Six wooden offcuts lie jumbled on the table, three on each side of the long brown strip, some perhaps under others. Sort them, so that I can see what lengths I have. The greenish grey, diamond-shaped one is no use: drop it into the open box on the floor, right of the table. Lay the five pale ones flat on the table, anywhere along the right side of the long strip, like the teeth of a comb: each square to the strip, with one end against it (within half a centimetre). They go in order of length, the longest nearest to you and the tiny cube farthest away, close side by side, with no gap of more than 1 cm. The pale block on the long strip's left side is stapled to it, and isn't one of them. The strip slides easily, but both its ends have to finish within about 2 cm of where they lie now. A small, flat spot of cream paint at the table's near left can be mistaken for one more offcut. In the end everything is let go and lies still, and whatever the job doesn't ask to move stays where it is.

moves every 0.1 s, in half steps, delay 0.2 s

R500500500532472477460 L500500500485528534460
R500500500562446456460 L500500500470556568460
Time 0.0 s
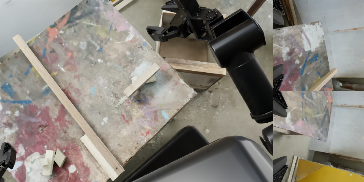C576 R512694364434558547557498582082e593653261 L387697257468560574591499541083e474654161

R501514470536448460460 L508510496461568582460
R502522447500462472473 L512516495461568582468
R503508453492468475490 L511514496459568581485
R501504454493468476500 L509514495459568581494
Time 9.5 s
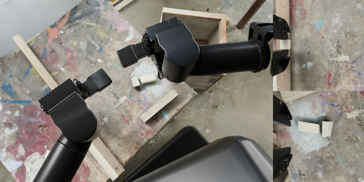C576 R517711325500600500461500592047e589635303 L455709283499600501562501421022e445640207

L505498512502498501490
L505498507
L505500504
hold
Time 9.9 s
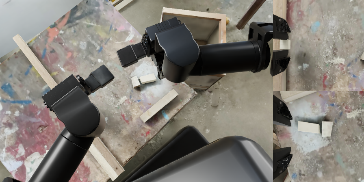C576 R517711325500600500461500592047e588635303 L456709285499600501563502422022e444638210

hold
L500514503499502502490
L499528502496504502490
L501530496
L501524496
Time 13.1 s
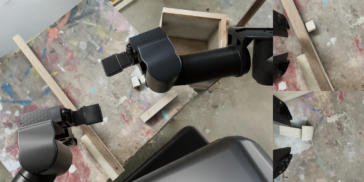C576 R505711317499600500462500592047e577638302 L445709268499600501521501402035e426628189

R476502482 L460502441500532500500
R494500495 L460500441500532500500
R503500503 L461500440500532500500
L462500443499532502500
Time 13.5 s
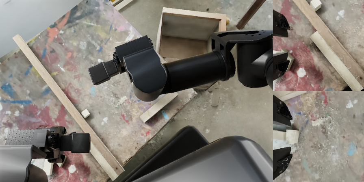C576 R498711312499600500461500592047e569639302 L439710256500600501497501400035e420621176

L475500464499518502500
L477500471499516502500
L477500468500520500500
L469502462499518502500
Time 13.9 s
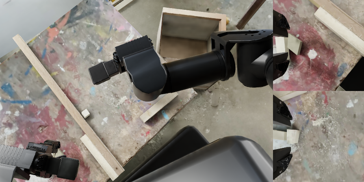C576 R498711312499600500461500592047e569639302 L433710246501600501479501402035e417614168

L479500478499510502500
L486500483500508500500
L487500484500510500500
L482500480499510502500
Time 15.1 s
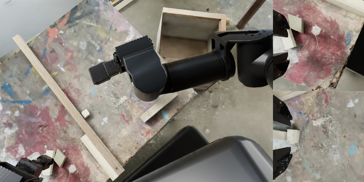C576 R498711312500600500461500592047e569639302 L427711235502600500452501412035e416608162

L491496505503610503500
L491496505502610504500e495506553
L491496505500612503500e497502544
L495494509502564501500
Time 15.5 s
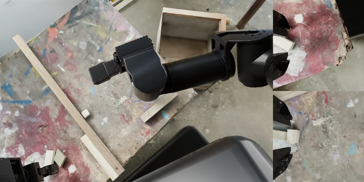C576 R498711312500600500461500592047e569639302 L427711235502600500404502472035e414607170

L493494505500524503500
L496498502
hold
hold
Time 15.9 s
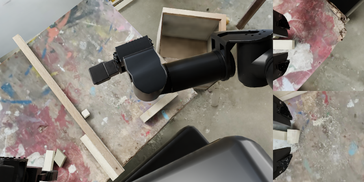C576 R498711312500600500461500592047e569639302 L426711235502600500400502509035e413607175

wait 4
R500512500
R500522500
R501530498
R501530498
R501522498
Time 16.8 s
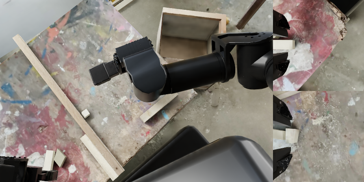C576 R498713312499600501461499592047e569640300 L426711235501600500400501510035e413607175

R503516497
R501508498
R500504497
R498502499500500500478
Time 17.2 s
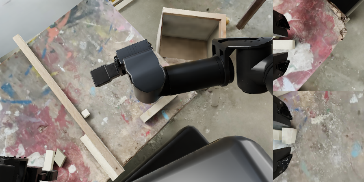C576 R498717312500600501461499592047e570641298 L426711235501600500400501510035e413607175

R498502499500500500478
R500502500500500500482
R500502500500500500491
R500502500500500500491
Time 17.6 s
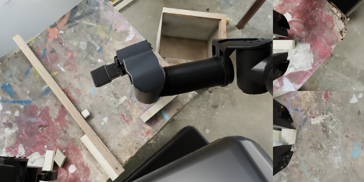C576 R498717312500600500461499592035e569641298 L426711235501600500400501510035e413607175

R501502498500500500491
R497478495500496500490
R492454491500492500490
R473454483502480501490
R460470473502472501490
R452486458500466500490
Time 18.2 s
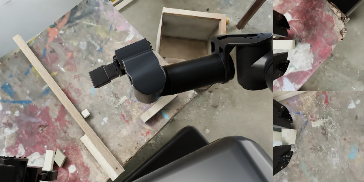C576 R497712311500600500458500591035e568640300 L426711235501600500400501510035e413607175

R446488455500464500490
R447492454500466500490
R450494456500468500490
R449496455500470500490
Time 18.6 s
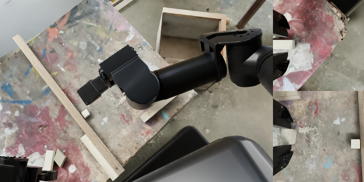C576 R487709302500600500438500578035e562638302 L426711235501600500400501510035e413607175

R448496457502470501490
R469496475502482501490e469480513
R475496480500484500490e470476517
R468492482503480500490
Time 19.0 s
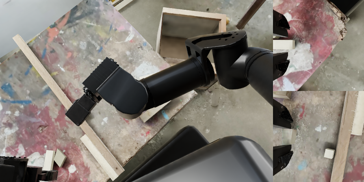C576 R478709293500600499423500564035e555637300 L426711235501600500400501510035e413607175

R465494474502480501490
R483498486500490500490
R486498491500492500490
R483498489500490500490e478484508
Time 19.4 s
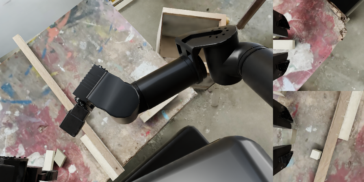C576 R472708289499600500416500555035e549635302 L426711235501600500400501510035e413607175

R483496486502490501490e477480509
R485494496503492500490
R486498491501492498490
R486498491500494500490
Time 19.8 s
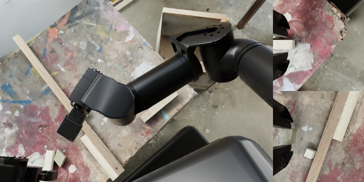C576 R470708286499600500413500549035e546633302 L426711235501600500400501510035e413607175

R489498491500494500490
R491498492502494501490
R493498496502448501490
R497498500500404500490e516450552
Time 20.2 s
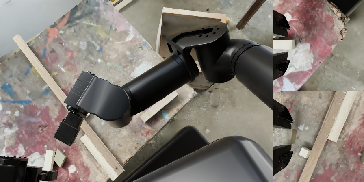C576 R467708284500600500411500546035e544631303 L426711235501600500400501510035e413607175

R501494508503390500490e510436557
R498492512504388501490
R501498511503388500490
R503498515503388500490
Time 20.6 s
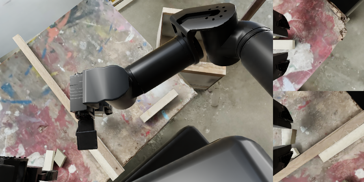C576 R466708282499600499402499482035e545623310 L426711235501600500400501510035e413607175

R501498514503432500490
R500498516504476498490
R501500508
hold
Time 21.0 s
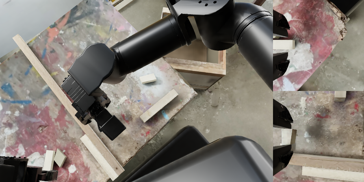C576 R467708284500600499428499431035e540614313 L426711235501600500400501510035e413607175

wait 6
R500510497500502500490
R497520495499504502490
R498528493
R501526498
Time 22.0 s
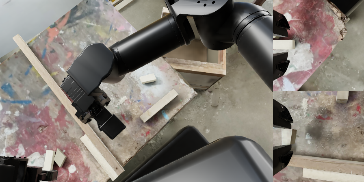C576 R466709284500600500428500431035e540614313 L426711235501600500400501510035e413607175

R501518498
R501516498
R501518498
R503518500
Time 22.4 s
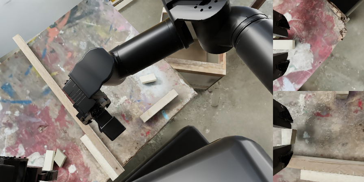C576 R466713284499600500427499431035e539616312 L426711235501600500400501510035e413607175

R500516500
R500512500
R501512498
R501508498
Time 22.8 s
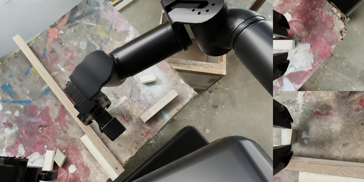C576 R466716284499600500427499431035e539617311 L426711235501600500400501510035e413607175

R501506498
hold
Re504510495
R500502497500500500514e504510495
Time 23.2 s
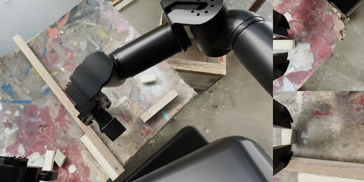C576 R466717284499600500427500431035e539617311 L426711235501600500400501510035e413607175

R500502497500502500510
R499500502500500500507
hold
hold
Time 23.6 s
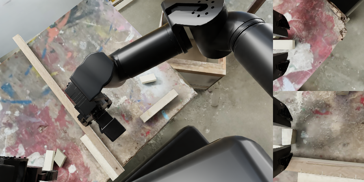C576 R466717283499600500427500431043e539618310 L426711235501600500400501510035e413607175

hold
hold
hold
hold
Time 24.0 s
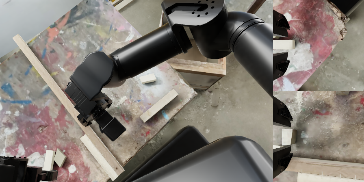C576 R466717284499600500427499431044e539618310 L426711235501600500400501510035e413607175

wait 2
R502482501
R500462500
R497460497
R496470499
R515486513500502500464
R529494524500506500464
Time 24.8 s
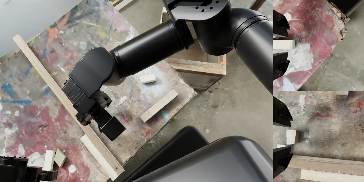C576 R466711284500600500428500431044e541616312 L426711235501600500400501510035e413607175

R540498533500508500472
R541498532500506500489
R535510526
R526520519499504502500
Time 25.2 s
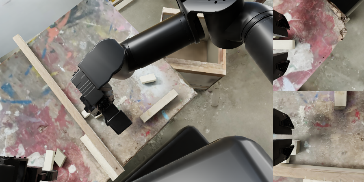C576 R473710289500600500425500434009e546615315 L426711235501600500400501510035e413607175

R518534507
R510542500
R495528491
R486510486
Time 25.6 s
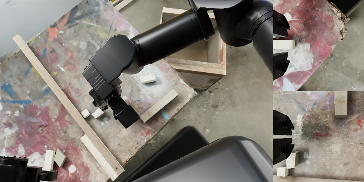C576 R477715293499600500423499436006e551616316 L426711235501600500400501510035e413607175

R478500482
R480500483e483514486
R478500482e481514485
R478500482
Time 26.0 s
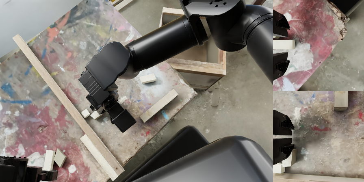C576 R474717290500600500424500436006e547618314 L426711235501600500400501510035e413607175

R483500489
R489500494
R497500497
R498500499
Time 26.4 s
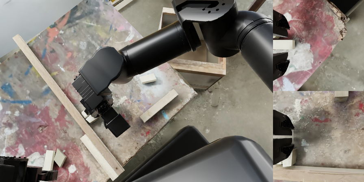C576 R470717287499600500424500435006e544620312 L426711235501600500400501510035e413607175

R505494504
R511488506
R507464504500498500500
R500442500500494500500
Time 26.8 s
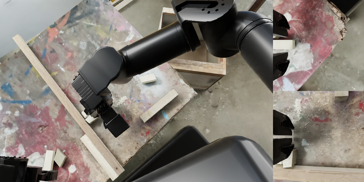C576 R470717288500600500423500436006e544619312 L426711235501600500400501510035e413607175

R508446509500482503500
R525464520500472503500
R538484526500466500531
R541492526500462500531
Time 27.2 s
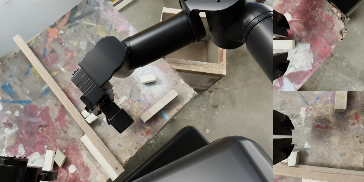C576 R473708289500600500429500429006e547615316 L426711235501600500400501510035e413607175

R549500532500462500524
R555504537500462500510
R558504537500462500500
R559504538501462498500
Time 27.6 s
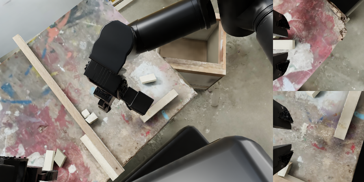C576 R481707295499600500451499413034e552610320 L426711235501600500400501510035e413607175

R560504537501462498500e532490511
R559504536498462499500e535492511
R555502530497462500500
R555502530497462500500
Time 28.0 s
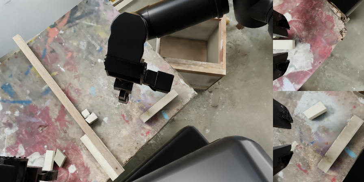C576 R493709304500600501477501403036e557606323 L426711235501600500400501510035e413607175

R533498517498478499500
R530498514500482500500
R531500515499476502500
R539500519498476499500
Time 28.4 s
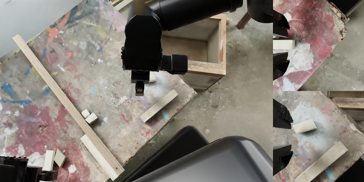C576 R503710309500600500498500400036e564604324 L426711235501600500400501510035e413607175

R521498507498486499500
R516500506500490500500
R519502508500488500500
R522500508498488499500
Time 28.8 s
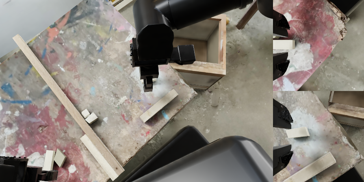C576 R508710313500600500511500401036e568602325 L426711235501600500400501510035e413607175

R517500504498490499500
R515500504500490500500
R515500504500492500500
R513500503499492502500e506480505
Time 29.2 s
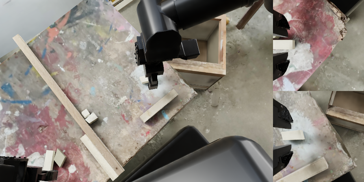C576 R511710315500600500519500402036e570600326 L426711235501600500400501510035e413607175

R512500505499492502500e506480505
R510500503
R505500497
R501498496
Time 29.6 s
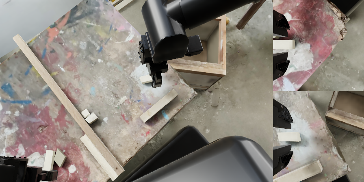C576 R513710316499600500524500403036e572597326 L426711235501600500400501510035e413607175

hold
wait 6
R502516501 L482500488
R502532504498502499500 L463500475
R505538504 L448500465
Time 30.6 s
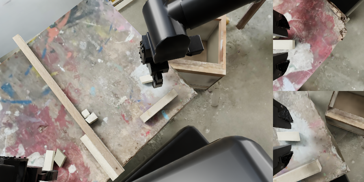C576 R513710316499600500524500403036e572597326 L426711235502600500401502510035e413607175

R503534503 L448500465
R502524501 L468500479
R502516501 L488500493
R500508503
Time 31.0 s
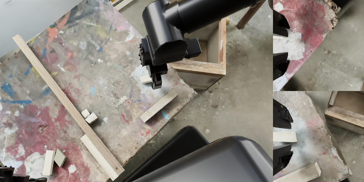C576 R514716316500600499523499403036e570600326 L417711230501600500401501510035e413604170

R502504501 Le497490500
R502502501501500498477 Le497490500
R502502501501500498478
R500502503500500500482
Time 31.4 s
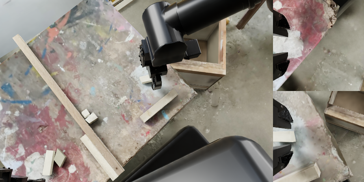C576 R514718316500600499523499403034e570601326 L417711229501600500401501510035e412603170

R500502503500500500491
R500502503502500501491
R500502503502500501491
R497478497500498500490
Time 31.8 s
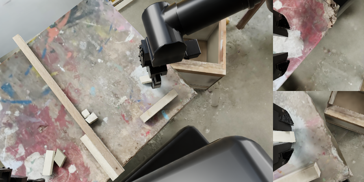C576 R514718316500600499524499403024e570600326 L417711229501600500401501510035e412603170

R494454492501496498490
R468454479502490501490
R448470465500482503490
R446484453499482502490
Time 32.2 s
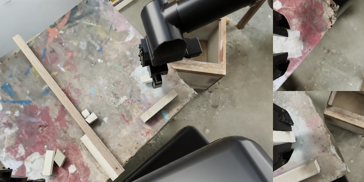C576 R513713315501600500525499403023e569599326 L417711229501600500400501510035e412602170

R446488453499484502490
R446492455500484500490
R448494457500484500490
R446496458502486501490 Le496488502
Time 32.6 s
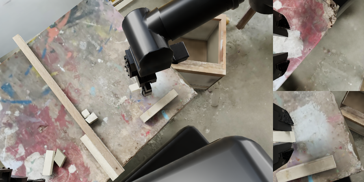C576 R503710306500600499537499407023e559599325 L417711229501600500400501510035e412602170

R446496458502486501490 Le496486502
R447496454499486502490
R449494455499486502490e437488479
R449494458500486500490e437484476
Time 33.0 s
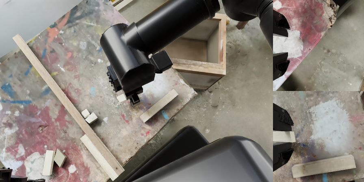C576 R492710297500600500547500411023e547600322 L417711229501600500400501510035e412601170

R448494462501486498490
R454496465501488498490
R462496471502490501490
R469498477502492501490
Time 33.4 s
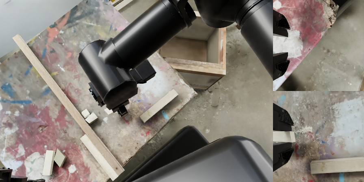C576 R482709288501600499555499417023e535599317 L417711229501600500400501510035e412601170

R480498489
R485498490500496500490
R484498492500494500490
R483496486
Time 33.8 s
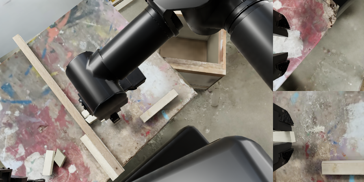C576 R477709283500600499559499419023e529599313 L417711229501600500400501510035e412601170

R485496490500496500490 Le496488502
R486496491 Le496488502
R485498493502496501490
R488498493
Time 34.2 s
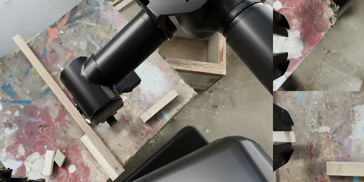C576 R474709281501600499562499421023e526599311 L417711229501600500400501510035e412600171

R491498492
R493498496
R497498497
hold
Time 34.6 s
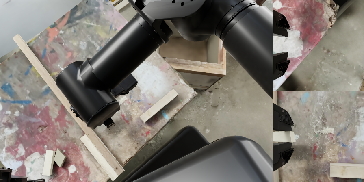C576 R472709279500600500563500422023e525599309 L417711229501600500400501510035e411600171

hold
hold
hold
R500512497498496499490
